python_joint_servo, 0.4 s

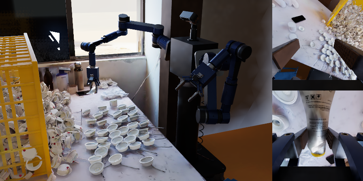R joints -5 41 -62 104 78 -33, 546 -387 110, 0 -1 -100, 85 -52 0, 34. L joints -98 -81 -148 111 -132 156, 310 528 369, 76 0 -65, 34 -85 40, 75. Camera 933 1618 845, -32 -88 -34, -94 34 0
right.servo_j([-0.080, 0.713, -1.086, 1.823, 1.365, -0.579])
right.gripper.move(0.034)
left.servo_j([-1.705, -1.414, -2.587, 1.942, -2.296, 2.730])
left.gripper.move(0.075)

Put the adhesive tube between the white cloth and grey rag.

right.servo_j([-0.076, 0.698, -1.094, 1.827, 1.369, -0.566])
right.gripper.move(0.029)
